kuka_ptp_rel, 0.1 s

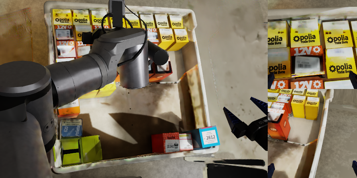R joints 49 -55 1 -131 -18 9 -70, 248 -322 239, 79 21 -57, 27 -96 2, 103. L joints -55 20 -69 -70 13 61 9, 496 41 131, 62 0 -78, 3 -100 3, 103. Camera 139 210 845, 23 -31 -92, -7 -95 31

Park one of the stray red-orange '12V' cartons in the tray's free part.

L: PTP_REL {A1 -0.83, A2 -0.23, A3 -1.29, A4 0.83, A5 -0.47, A6 0.14, A7 -1.67}
